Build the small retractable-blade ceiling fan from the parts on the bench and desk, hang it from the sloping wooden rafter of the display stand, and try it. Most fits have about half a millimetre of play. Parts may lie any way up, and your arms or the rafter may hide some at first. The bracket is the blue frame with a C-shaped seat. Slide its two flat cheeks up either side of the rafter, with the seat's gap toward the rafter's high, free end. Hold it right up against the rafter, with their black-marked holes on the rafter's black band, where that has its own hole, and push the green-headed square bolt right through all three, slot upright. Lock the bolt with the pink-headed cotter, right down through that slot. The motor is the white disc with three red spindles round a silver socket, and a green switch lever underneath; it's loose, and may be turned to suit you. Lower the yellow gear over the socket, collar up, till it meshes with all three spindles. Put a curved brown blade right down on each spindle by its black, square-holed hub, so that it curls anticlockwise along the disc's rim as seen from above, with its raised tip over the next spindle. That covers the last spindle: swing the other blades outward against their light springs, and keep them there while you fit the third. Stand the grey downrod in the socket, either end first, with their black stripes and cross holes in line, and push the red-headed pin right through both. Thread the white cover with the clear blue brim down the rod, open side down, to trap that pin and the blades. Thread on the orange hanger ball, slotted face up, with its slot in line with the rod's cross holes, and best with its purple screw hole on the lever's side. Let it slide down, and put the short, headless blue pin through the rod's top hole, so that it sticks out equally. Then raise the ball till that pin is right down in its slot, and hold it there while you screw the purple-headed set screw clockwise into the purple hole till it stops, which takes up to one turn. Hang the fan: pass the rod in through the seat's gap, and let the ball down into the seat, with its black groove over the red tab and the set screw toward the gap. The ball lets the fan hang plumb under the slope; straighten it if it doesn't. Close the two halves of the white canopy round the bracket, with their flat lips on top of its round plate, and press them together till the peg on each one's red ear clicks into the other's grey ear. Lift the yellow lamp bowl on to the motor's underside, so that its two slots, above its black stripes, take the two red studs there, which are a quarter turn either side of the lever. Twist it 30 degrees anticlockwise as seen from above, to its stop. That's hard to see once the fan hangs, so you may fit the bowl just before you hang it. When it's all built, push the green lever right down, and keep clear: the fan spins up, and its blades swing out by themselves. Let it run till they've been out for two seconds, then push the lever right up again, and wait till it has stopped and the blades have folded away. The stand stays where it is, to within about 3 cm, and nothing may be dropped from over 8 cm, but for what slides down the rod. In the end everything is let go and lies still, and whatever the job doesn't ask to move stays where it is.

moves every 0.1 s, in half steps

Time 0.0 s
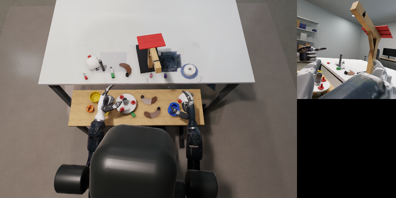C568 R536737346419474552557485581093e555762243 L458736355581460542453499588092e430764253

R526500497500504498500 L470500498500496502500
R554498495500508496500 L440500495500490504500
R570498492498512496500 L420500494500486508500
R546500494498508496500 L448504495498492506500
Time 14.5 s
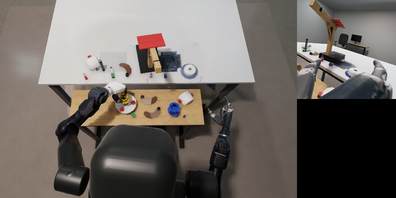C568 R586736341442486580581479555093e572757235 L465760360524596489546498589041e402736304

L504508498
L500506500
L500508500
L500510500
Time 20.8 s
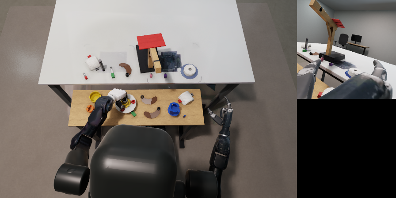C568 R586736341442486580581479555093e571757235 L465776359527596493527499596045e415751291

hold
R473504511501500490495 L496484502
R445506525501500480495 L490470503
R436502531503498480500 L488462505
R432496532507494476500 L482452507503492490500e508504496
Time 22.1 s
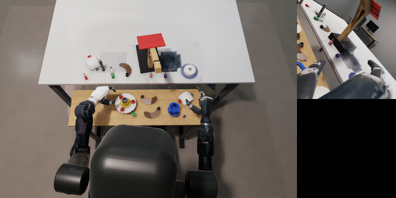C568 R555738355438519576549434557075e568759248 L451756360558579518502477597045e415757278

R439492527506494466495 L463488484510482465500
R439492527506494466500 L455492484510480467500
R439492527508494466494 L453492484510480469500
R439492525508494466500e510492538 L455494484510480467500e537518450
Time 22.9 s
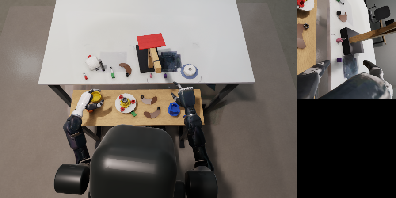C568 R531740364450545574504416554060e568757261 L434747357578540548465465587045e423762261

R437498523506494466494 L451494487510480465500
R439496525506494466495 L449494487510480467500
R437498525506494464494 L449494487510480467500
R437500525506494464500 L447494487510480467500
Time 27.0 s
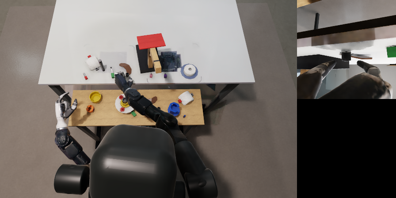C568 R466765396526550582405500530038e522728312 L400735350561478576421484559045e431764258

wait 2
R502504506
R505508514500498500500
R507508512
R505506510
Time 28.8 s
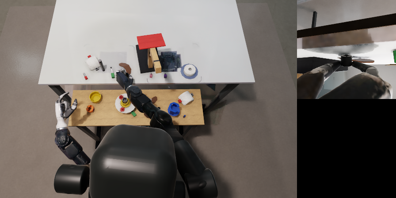C568 R466768401524550583404499528018e515723312 L400735350561478576421484559046e431764258

R502502500500500500486
R504504500500502500486
R502502500500500500486
hold
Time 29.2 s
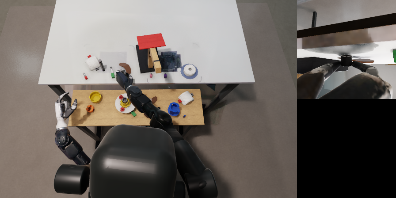C568 R467768401524550583404499529018e516723312 L400735350561478576421484559046e431764258

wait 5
R500480500
R500460498
R507432486506488500490
R521418473510478499490
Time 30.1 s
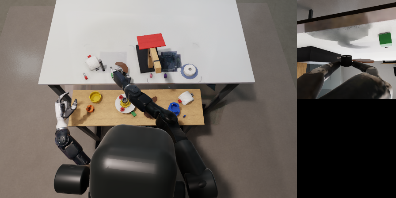C568 R463758397517549586402498521018e524725314 L400735350561478576421484559046e431764258

R538430454514472499490
R551450445514470499490
R553480437512470499490e624506497
R549496437512472497490e612502494
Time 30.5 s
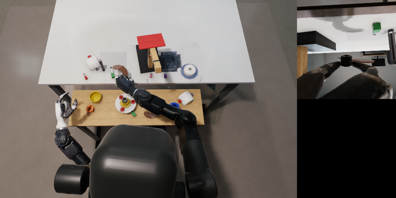C568 R467749384497541591400496498018e545728315 L400735350561478576421484559046e431764258

R540502462510482497490
R534512462510482499490
R529520448512476499490
R524524453506482500490
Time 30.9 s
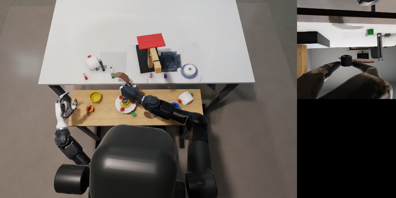C568 R470750374482534592402496482018e557729312 L400735350561478576421484559046e431764258

R530536460506484498490
R524544455510480499490
R524550455506480500490
R520556465504484500490
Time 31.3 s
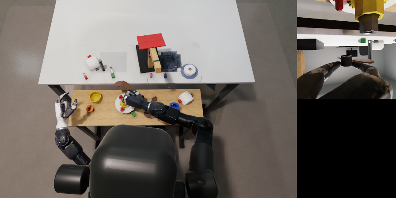C568 R473757366468528590405497468018e564732308 L400735350561478576421484559046e431764258

R515550477506486500490
R511548481504490498490
R507540484502492498490
R505530486502492500490
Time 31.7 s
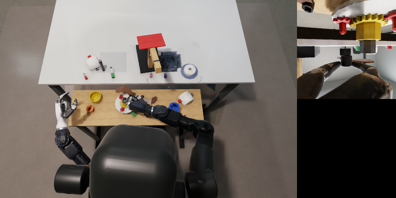C568 R474764362461526588408499460018e565735304 L400735350561478576421484559046e431764258

R503524490502494502490
R504520496e495522480
R502520498e491522480
R500520498
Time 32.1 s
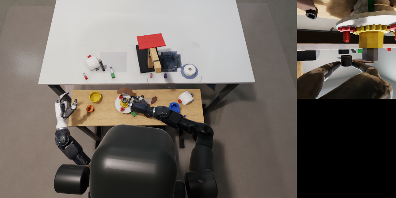C568 R476768362460525588409499459018e565738302 L400735350561478576421484559046e431764258

R498520496
R498516500
R498510500
R498504498e493514486
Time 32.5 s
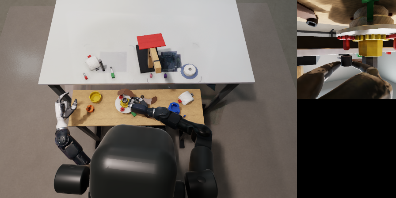C568 R476771362460525588409499459018e564739301 L400735350561478576421484559046e431764258

Re493514488
R498504496
R496504496
hold
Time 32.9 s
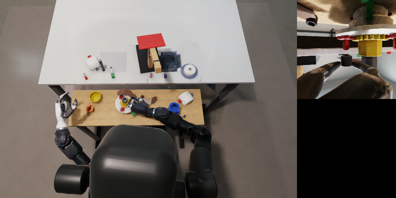C568 R476771361460525588409499459018e563741299 L400735350561478576421484559046e431764258

hold
hold
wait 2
R502506498502496498490
R504510496504494496490
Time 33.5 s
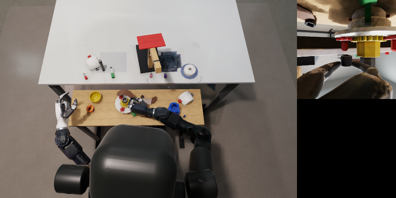C568 R476772361458525587410500457018e563741299 L400735350561478576421484559046e431764258

R504508498
hold
hold
hold
R502500502502498502490
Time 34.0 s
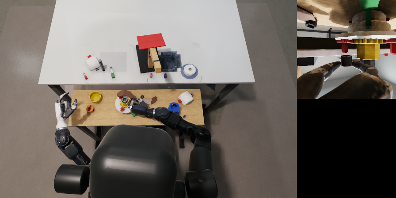C568 R476772361458524587410500456018e563741299 L400735350561478576421484559046e431764258

R502502504
R502502504
hold
hold
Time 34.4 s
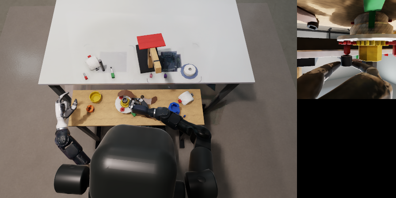C568 R477773361457524587410501456018e563741300 L400735350561478576421484559046e431764258

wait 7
R500504500
R502508500
R500508500
R500510498
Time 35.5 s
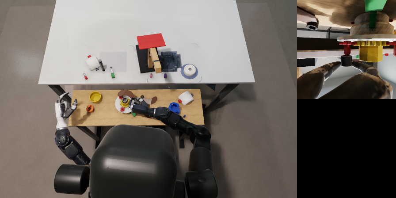C568 R477773362457523587410500456018e562741299 L400735350561478576421484559046e431764258

R498510498e489518483
R498510496e489520481
R500514494
R500518492496500502490
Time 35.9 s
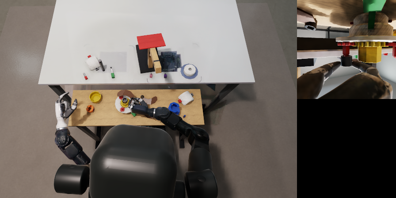C568 R476774361456523587411500455018e561743298 L400735350561478576421484559046e431764258

R502512496
R502508498
R500504498
R500504498
R500504496
R500504496
R502506498
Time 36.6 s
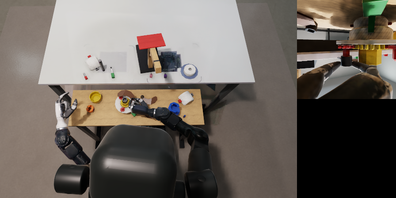C568 R476775361457523587410500456018e561743297 L400735350561478576421484559046e431764258

R502504498
hold
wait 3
R500504500
R500510500
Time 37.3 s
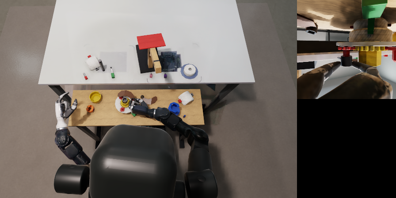C568 R476775361457523587410499456018e560744297 L400735350561478576421484559046e431764258

R500512500
R498510500
R498510500
R498512500
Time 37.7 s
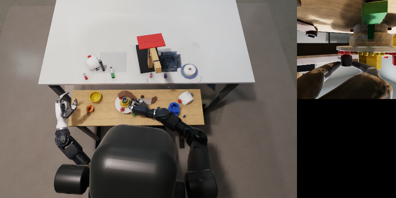C568 R476777361457523587410499456018e559744296 L400735350561478576421484559046e431764258

R500508498e491510490
R500504498e493508490
hold
hold
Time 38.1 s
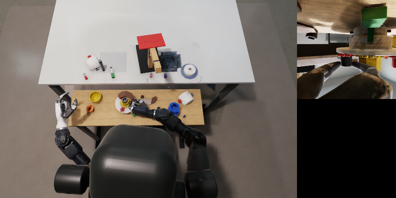C568 R476778361457523587410499456018e558745295 L400735350561478576421484559046e431764258

hold
R500502500500500498517
R498502500500500498517
R500500500500500500512
hold
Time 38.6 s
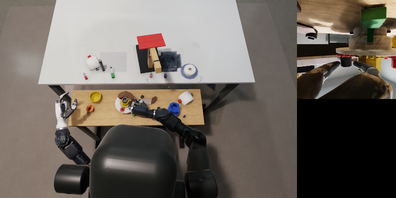C568 R476778361457523587410500456024e559745295 L400735350561478576421484559046e431764258

hold
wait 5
R509496481
R518490461
R544478458488504499500
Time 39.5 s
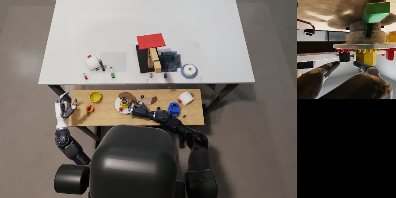C568 R476775356456524587411498455024e562746293 L400735350561478576421484559046e431764258

R570468468474512499500
R586460491470518500500
R586460505470520498500
R575468514468518498500
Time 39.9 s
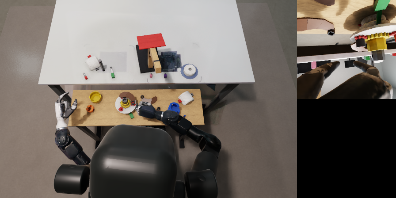C568 R489769354465543583406487467024e575743290 L400735350561478576421484559046e431764258

R563472517468518498500
R547482524468518498505
R536486528470518500505e526454537
R520498531470518500500e513454547
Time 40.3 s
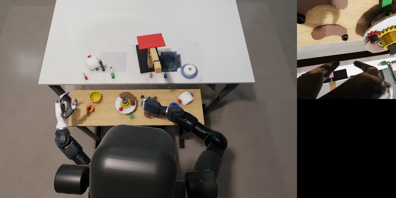C568 R497768357475564572403480484025e580738293 L400735350561478576421484559046e431764258

R512502537474518495500
R496510540472518497500
R482524535468518500500e464480546
R464534530470516502500e453480551
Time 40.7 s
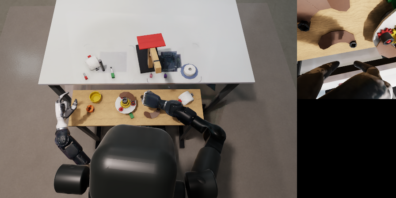C568 R498773362485580558402479503025e577734299 L400735350561478576421484559046e431764258

R462532532478512499500
R463524528482510499500
R473512513490504501500
R478512509496500500500e481480527
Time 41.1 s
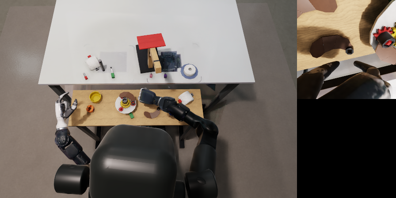C568 R493779366488586550403480511025e569733305 L400735350561478576421484559046e431764258

R484518509496500500500e485476527
R493514518
R491506521500502500500
R487508511
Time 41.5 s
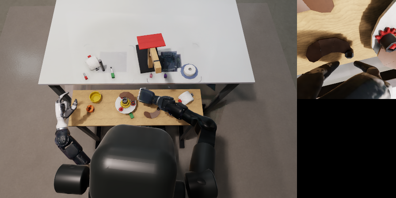C568 R493783368490587548403481513026e567730308 L400735350561478576421484559046e431764258

R488510507498500502500e487484517
R488510507e487482519
R495504514500500498500
R493500512
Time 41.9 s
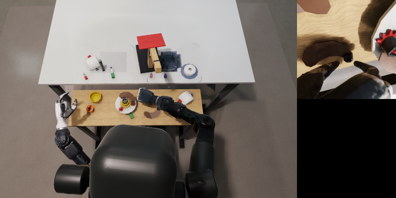C568 R492785369490588547403481514026e565729310 L400735350561478576421484559046e431764258

R490498507
R492498500
R496496500
R498496502
R498498502
R496498500
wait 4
R498506504
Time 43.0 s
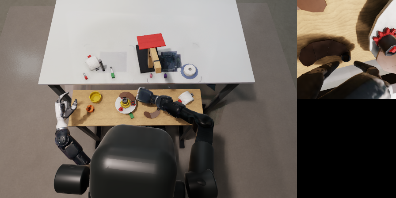C568 R491785370489588547403481514026e564729311 L400735350561478576421484559047e431764258

R496514508498500502500
R498512506
R496512504
R496512504
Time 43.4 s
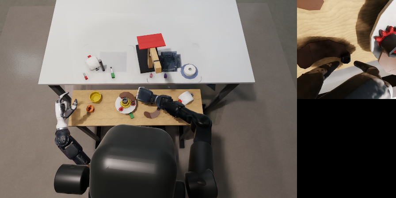C568 R490788371488588546403480514026e562729311 L400735350561478576421484559047e431764258

R498514506e489490511
R498514506e487488513
R499508512
R497506514
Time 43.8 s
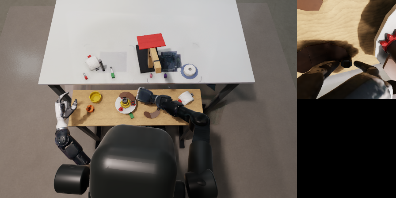C568 R490790372488588546403480514026e559728312 L400735350561478576421484559047e431764258

R496506506
R498504502
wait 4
R502504498
R502504498
hold
hold
hold
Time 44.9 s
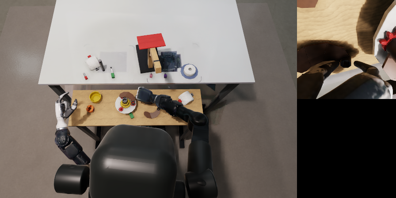C568 R490791373488588546403480514026e558728313 L400735350561478576421484559047e431764258

R502502500500500498471
R502502500500500498471
R500500500500500500486
R500500500500502500486
R500500500500502500486
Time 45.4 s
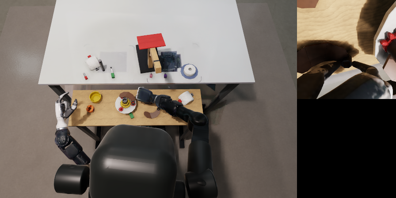C568 R490791373489588546403480514019e558728313 L400735350561478576421484559047e431764258

hold
hold
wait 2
R500482498
R500462500
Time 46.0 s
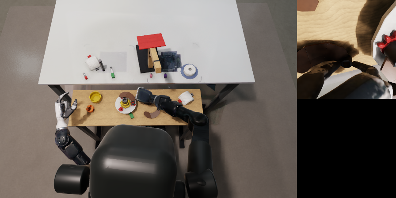C568 R489790372489589545403481514019e559728313 L400735350561478576421484559047e431764258

R500442500496504502490
R504430506492510502490
R500426502488516505490
R500430498484522505490
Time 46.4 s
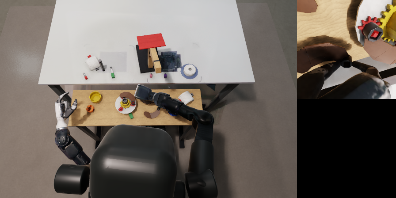C568 R489780370492592538405481525019e563724314 L400735350561478576421484559047e431764258

R500436494482524505490e517472511
R498440492482524505490e511474511
R498440492482524503490
R495440490482524505490
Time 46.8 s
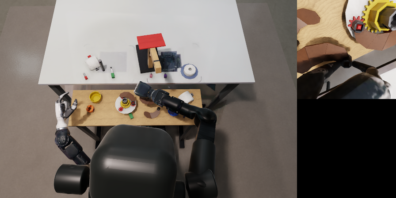C568 R489770367496597524412485545019e565721315 L400735350561478576421484559047e431764258

R491442484480524505490
R489442479480524505490
R487430477480522505490
R487418475482522505490e482496509
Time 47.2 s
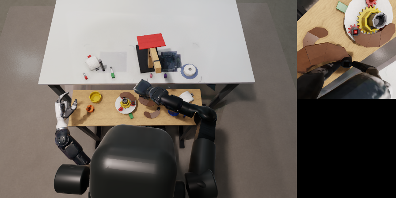C568 R490760363498600508423493563019e565719317 L400735350561478576421484559047e431764258

R489440491492512504490e486502503
R486476495
R492500494
hold
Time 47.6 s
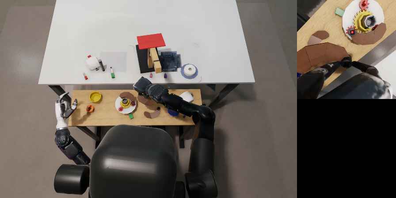C568 R489754362496600507425493566019e563719317 L400735350561478576421484559047e431764258

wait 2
L529498512496512504500
L555496523492524508500
L553494521492524508500
L545486522493526510496
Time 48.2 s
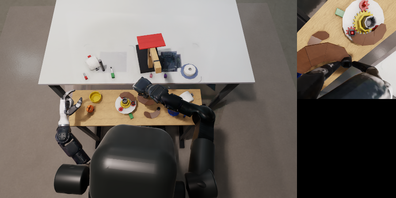C568 R488754362496600506425493566019e563719317 L408736354571484568430485570047e428763260

L547486526491532513500
L550482529491538515500
L546482530489538515500
L542486530489536515500
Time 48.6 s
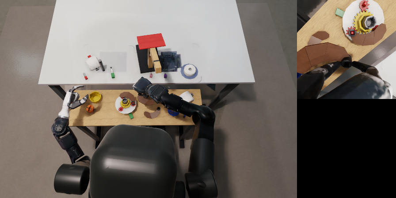C568 R488754362496600506425493566019e563719317 L418733358587495549450486586047e418761266

L544488528489536515500
L546490528489536515495
L548492530489536515495
L550494529489538515500
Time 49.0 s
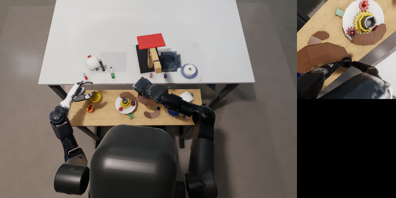C568 R488754362496600506425493566018e563719317 L428733363596506526475490596044e409756276

L552496527489538515500
L554498527491536515500e453454561
L558500527491536513500e455450560
L557506525489536515494
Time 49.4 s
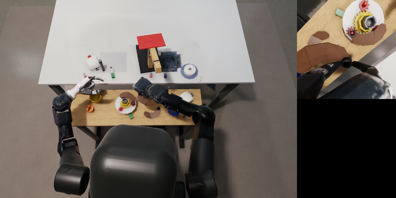C568 R488754362496600506425493566018e563719317 L439735367599515500501498600042e402748287

L557508525491536515494
L567508522491538515500
L573510522491538515500e498440578
L547500516496524508500e487452549
